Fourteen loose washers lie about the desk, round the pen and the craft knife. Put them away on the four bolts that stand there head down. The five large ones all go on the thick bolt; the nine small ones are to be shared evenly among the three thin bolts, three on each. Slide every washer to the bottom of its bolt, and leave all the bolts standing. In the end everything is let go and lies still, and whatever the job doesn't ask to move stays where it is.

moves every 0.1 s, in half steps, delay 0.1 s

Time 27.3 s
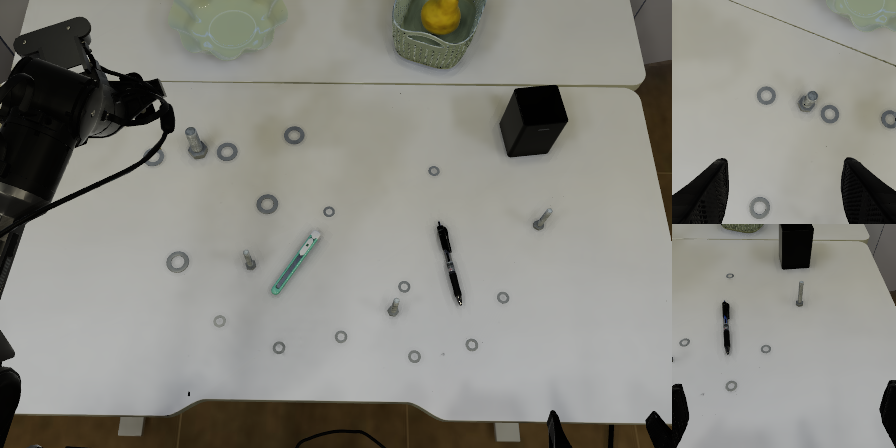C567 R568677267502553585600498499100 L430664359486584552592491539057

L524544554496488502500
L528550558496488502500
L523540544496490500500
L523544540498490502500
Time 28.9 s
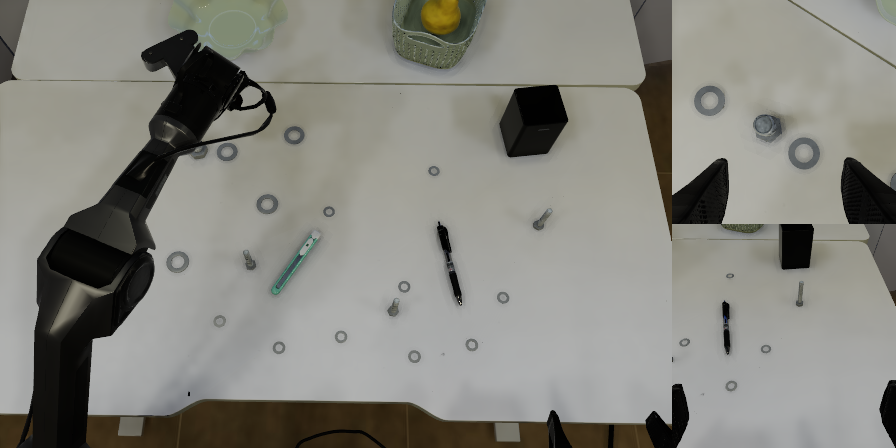C567 R568677267502553585600498499100 L445707384470587539580501560057

L524574524504492502500
L522572520504492502500
L517564517506496500500
L513554511
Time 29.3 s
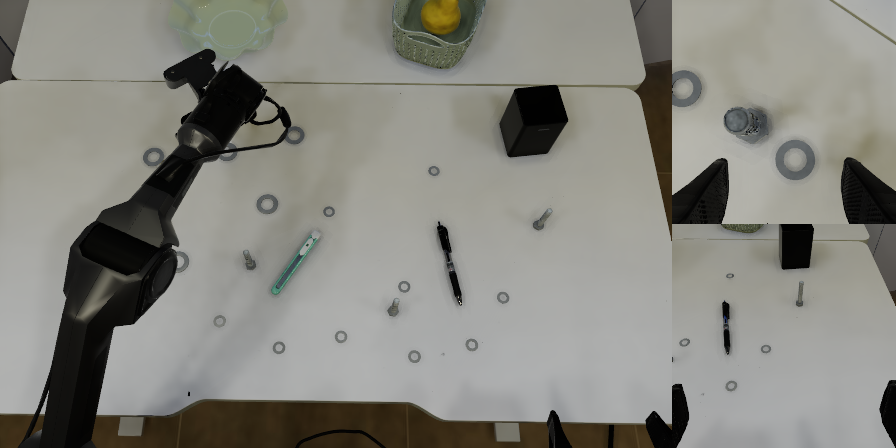C567 R568677267502553585600498499100 L447719386468587538578502563057

L509544509
L507538508
L506532506
L506522504
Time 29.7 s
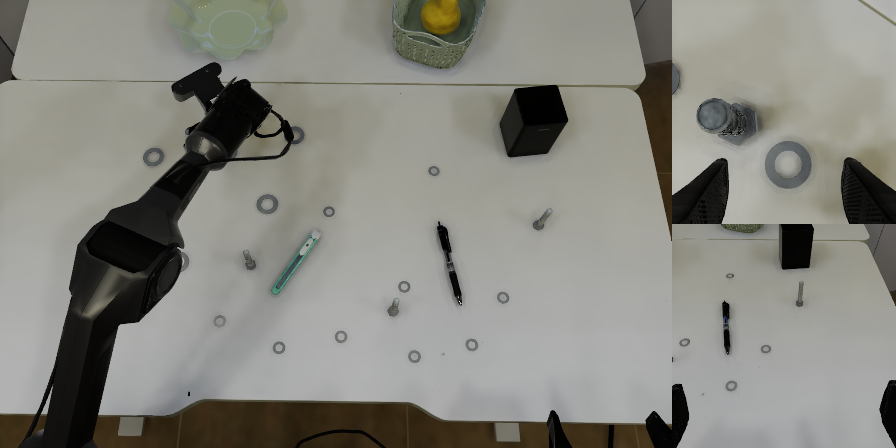C567 R568677267502553585600498499100 L447725387468587539578500563057

L506518504
L506518504
L504518504
L504520504
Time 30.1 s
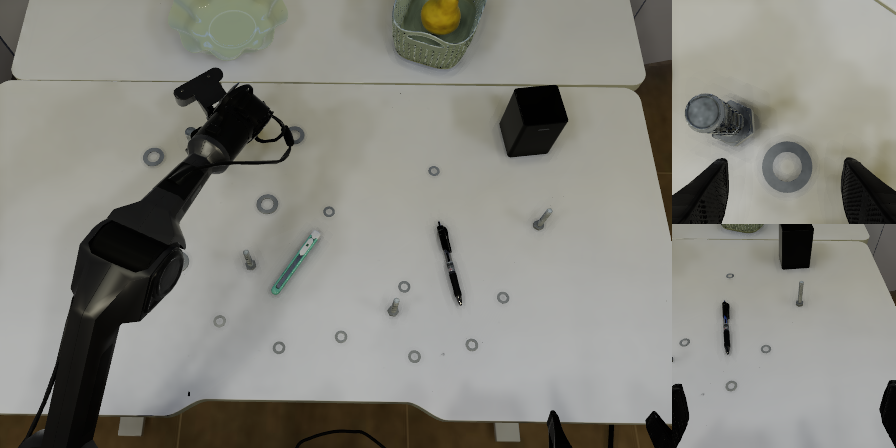C567 R568677267502553585600498499100 L447728387468586539578500563057

L504520504
L504516504
L504512502
L504506502
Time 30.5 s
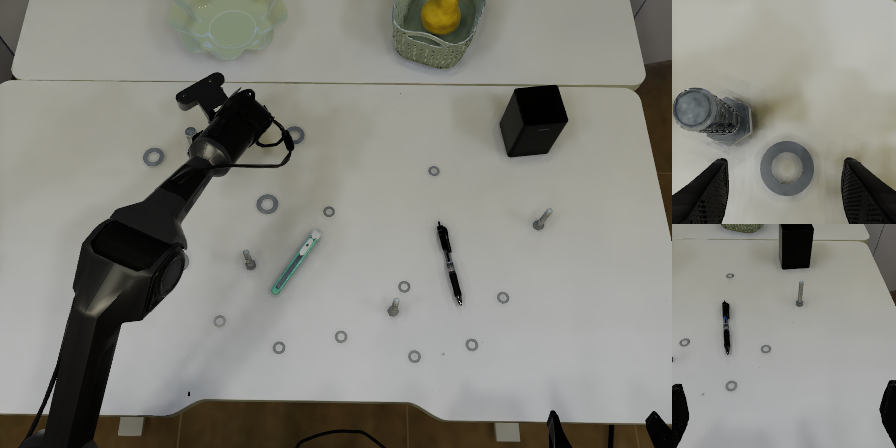C567 R568677267502553585600498499100 L448730387468586539578500563057

L504504504
L504502504
L504502504
L504500504
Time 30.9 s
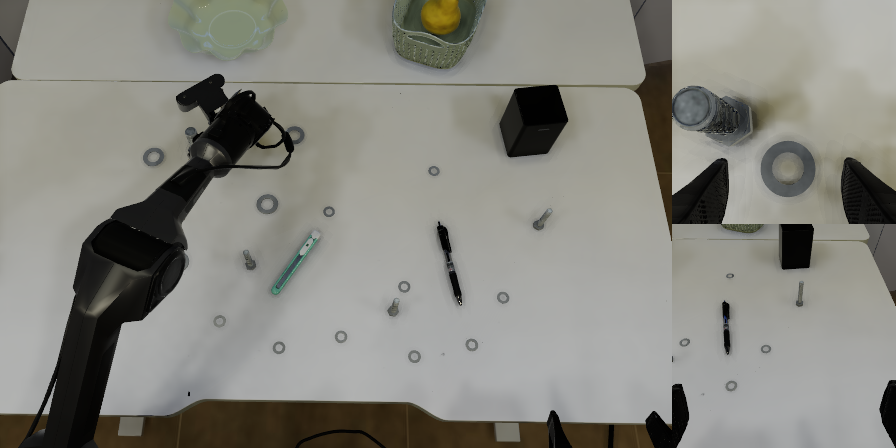C567 R568677267502553585600498499100 L447731387468586539578500563057

L504500502
hold
hold
L500508500
